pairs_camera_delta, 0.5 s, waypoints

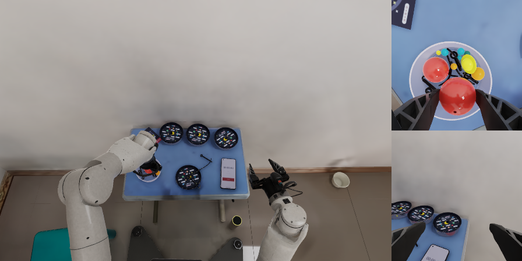R 260 139 1024, -25 -68 69, 97 -22 14, 82. L -221 179 1192, -3 48 88, 88 43 -21, 43. Camera 1197, 2 -50 -87

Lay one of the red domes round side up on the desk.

L: position x=+22 y=-80 z=+34 rotation rx=+5.2 ry=+6.4 rz=+15.2 grip=-11
